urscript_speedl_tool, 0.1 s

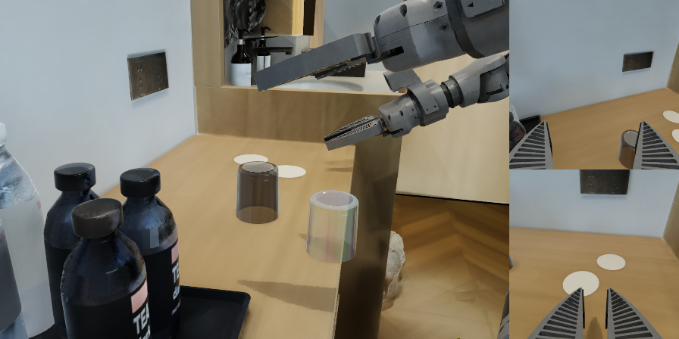R 169 253 910, -90 42 7, 7 0 100, 31. L 47 62 510, -76 38 52, 57 1 82, 119. Camera 316, 0 33 94, 100 0 0

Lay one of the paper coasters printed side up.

speedl(in_tool([0.003, -0.007, 0.118, 0.00, 0.00, 0.00]), a=5) # right
rq_move(187) # right
speedl(in_tool([0.000, 0.000, 0.000, 0.00, 0.00, 0.00]), a=5) # left
rq_move(2) # left
